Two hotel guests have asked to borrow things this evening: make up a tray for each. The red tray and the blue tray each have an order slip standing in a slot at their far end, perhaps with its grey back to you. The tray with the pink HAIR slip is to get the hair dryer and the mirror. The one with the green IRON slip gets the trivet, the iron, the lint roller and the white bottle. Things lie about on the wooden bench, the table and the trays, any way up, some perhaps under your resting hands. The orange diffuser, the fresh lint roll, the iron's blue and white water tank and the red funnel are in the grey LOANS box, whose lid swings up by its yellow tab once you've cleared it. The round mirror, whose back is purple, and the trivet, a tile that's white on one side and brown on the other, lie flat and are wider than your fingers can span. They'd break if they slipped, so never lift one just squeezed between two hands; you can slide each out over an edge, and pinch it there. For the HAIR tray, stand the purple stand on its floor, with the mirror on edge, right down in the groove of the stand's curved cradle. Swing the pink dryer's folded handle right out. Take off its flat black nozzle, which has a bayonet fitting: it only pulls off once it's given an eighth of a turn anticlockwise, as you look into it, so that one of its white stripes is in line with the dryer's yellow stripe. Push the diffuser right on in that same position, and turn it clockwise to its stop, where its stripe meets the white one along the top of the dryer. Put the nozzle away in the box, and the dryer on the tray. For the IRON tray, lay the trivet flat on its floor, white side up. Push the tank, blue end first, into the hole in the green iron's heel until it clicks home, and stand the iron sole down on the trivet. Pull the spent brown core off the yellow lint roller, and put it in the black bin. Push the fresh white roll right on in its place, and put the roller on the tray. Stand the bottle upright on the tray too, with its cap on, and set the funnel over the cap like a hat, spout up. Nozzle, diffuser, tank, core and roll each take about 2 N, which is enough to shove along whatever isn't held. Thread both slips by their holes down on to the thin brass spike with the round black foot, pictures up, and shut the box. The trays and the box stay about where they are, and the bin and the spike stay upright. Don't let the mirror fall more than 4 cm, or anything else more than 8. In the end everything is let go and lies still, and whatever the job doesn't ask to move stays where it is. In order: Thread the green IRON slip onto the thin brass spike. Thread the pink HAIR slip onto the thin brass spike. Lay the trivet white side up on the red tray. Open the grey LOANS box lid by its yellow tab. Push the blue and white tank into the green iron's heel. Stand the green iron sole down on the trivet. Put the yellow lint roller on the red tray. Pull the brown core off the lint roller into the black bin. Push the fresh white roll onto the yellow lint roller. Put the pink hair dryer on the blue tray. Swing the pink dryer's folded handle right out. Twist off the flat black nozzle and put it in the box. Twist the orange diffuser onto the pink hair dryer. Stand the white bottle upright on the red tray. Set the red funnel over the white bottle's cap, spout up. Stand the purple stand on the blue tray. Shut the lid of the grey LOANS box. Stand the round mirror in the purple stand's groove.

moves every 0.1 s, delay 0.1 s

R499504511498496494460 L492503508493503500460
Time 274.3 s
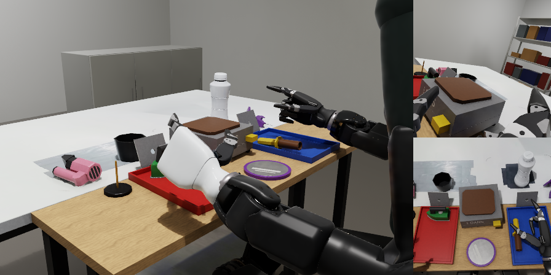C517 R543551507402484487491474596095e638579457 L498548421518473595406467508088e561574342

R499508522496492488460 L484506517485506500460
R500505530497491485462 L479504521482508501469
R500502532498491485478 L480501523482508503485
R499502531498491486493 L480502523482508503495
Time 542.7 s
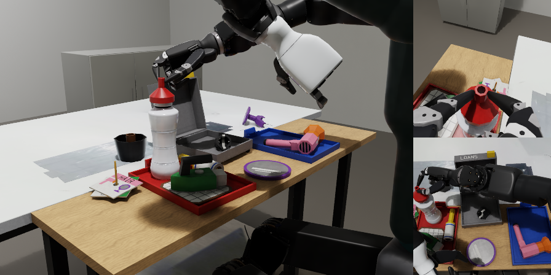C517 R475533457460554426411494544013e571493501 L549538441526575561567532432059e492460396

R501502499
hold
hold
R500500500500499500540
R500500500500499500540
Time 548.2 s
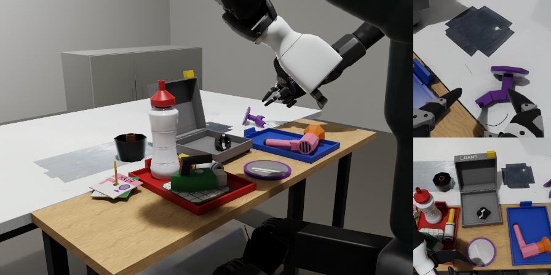C517 R547568564426568502501498600051e631498533 L549538441526575561567532432059e492460396

R492506511500503500500
R491503510500502500500
R493503508500502500500
R494503507
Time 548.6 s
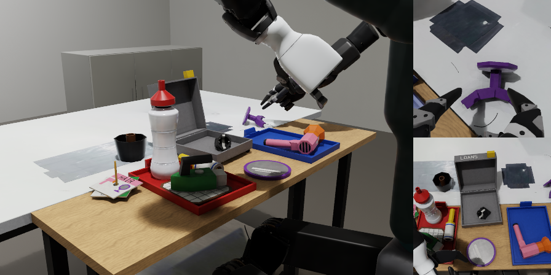C517 R546571568427569506505497600051e627500533 L549538441526575561567532432059e492460396

R494502506499502501500
R496503506
R496504505499502500500
R497504504
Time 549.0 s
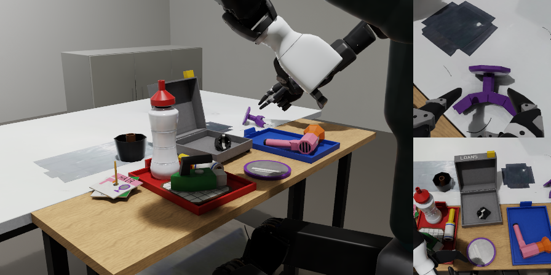C517 R545572571427568507507497600051e625501532 L549538441526575561567532432059e492460396

R496502501
R498501500
hold
hold
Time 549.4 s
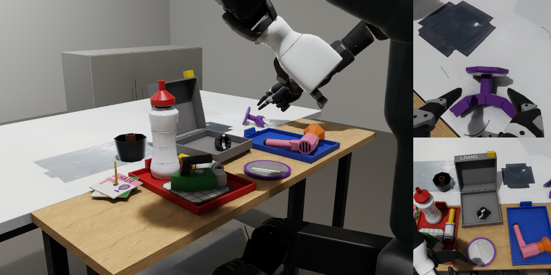C517 R544572572427568507508498600051e623502532 L549538441526575561567532432059e492460396

hold
R493507501
R488513502
R488514499
R490514497
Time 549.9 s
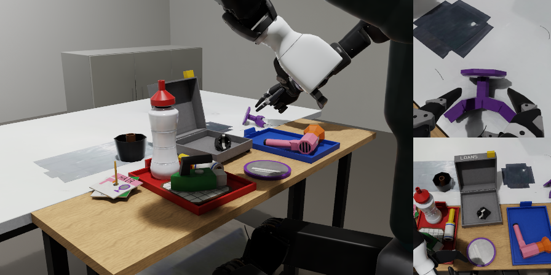C517 R542575573428569508509498600051e621505531 L549538441526575561567532432059e492460396

R491512498
R492510499
R494509498
R496505499
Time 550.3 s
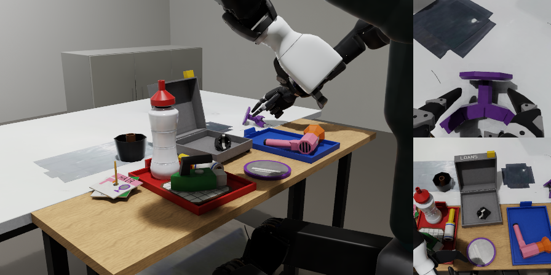C517 R539579573428569508508498600051e617509530 L549538441526575561567532432059e492460396

R496505499
R496505500
R496507499
R497506499
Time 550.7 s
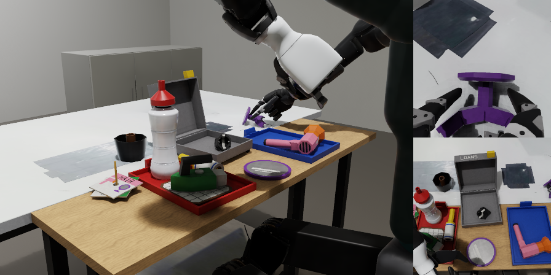C517 R538581573428569508509498600051e616511529 L549538441526575561567532432059e492460396

R498503499
R498500499
R498499499
hold
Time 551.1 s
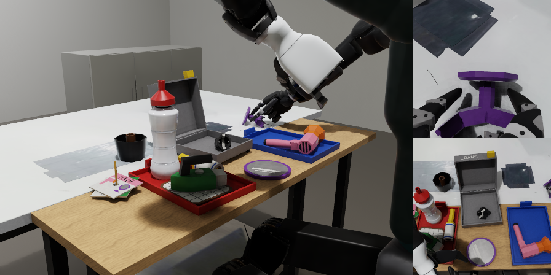C517 R537583573428569507508498600051e615512529 L549538441526575561567532432059e492460396

hold
hold
hold
R500500500501501500460
R500500500500501500460
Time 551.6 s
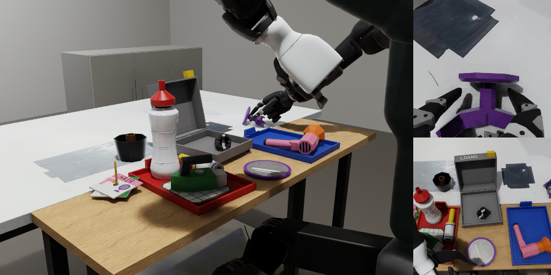C517 R537582573428569508509498600043e615512529 L549538441526575561567532432059e492460396

R500500500500500500470
R500500500500500500487
R500501500500500500489
R500501499500500500489
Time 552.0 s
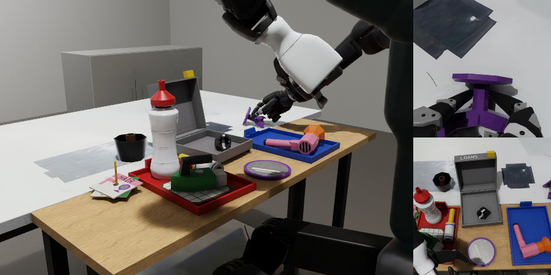C517 R537582573428568508509498600016e615511529 L549538441526575561567532432060e492460396

R500501499500500500489
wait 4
R501489497501498499490
R502477495503496498490
R502473492507490497490
R503470498511487497490
R504473499512486497490
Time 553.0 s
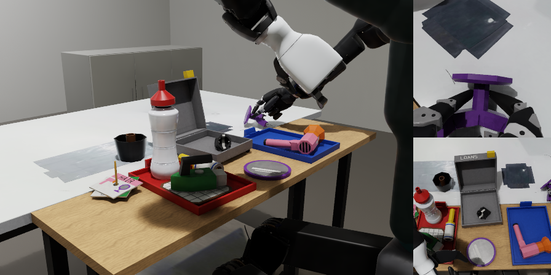C517 R537579568430571504498493600016e617507530 L549538441526575561567532432060e492460396

R503476497512485497490
R503480495511485497490
R503481495511485498490
R503483495512485499490
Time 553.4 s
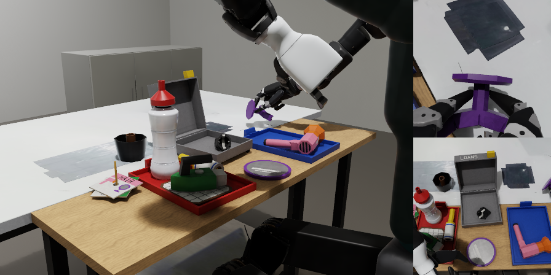C517 R539573564434575500475478594016e620501532 L549538441526575561567532432060e492460396

R503484495512486499490
R503486495512486499490
R502486495512485500490
R502487495512486501490
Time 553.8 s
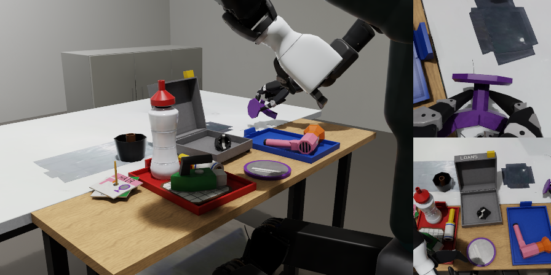C517 R541571560437578497453466581016e622497532 L549538441526575561567532432060e492460396

R503487496513486501490
R503488495513486501490
R502488495513487501490e510498502
R502490495514487502490e510500502
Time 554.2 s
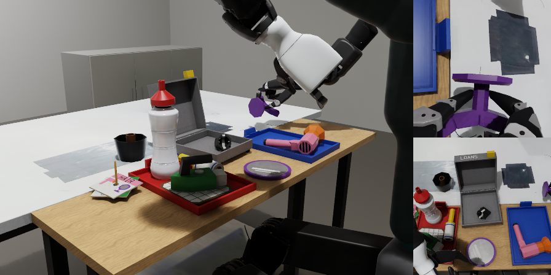C517 R542569555438578496437453561016e623496532 L549538441526575561567532432060e492460396

R504492497513488502490
R506495497513488501490
R504494496514488502490
R503494496514488503490
